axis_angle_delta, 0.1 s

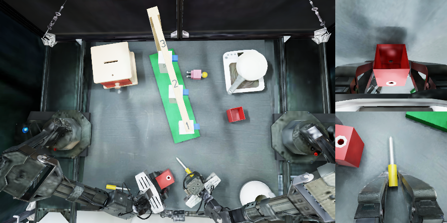R -152 -46 17, 52 46 -72, 67 -74 1, 14. L -177 59 29, 23 -35 -91, 86 51 1, 49. Camera 3 2 851, 11 5 -99, 1 -100 -5

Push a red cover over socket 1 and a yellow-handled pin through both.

right gripper: 0.0
left position: 0.0 0.0 0.0; rotation: 0.13 -0.08 -0.99 0.1; gripper: 3.8
